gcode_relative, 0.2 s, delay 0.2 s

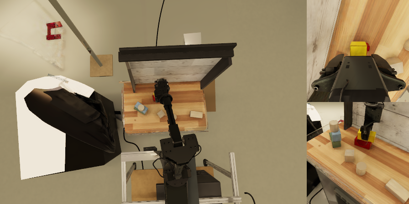R 345 44 59, 0 0 -100, -94 -34 0, 48. Camera 172 86 910, 16 -1 -99, -5 -100 0

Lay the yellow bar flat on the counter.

G91 G1 X1.3 Y0.0 Z1.2 A0.0 B0.0 C0.0 S19.4
